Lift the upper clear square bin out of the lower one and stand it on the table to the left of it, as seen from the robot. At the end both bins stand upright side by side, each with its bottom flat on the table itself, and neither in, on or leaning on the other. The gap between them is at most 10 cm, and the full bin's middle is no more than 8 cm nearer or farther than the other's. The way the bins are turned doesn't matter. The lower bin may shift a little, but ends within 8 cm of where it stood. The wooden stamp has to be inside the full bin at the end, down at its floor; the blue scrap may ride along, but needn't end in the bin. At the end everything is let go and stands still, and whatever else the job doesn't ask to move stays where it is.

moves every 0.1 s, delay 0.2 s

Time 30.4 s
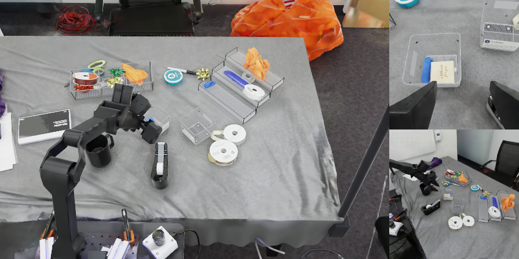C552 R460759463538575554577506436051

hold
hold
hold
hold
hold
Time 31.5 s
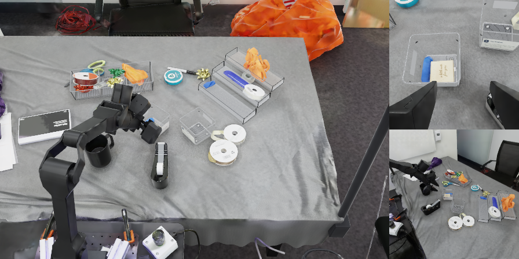C552 R460759463538575554577506436051

done
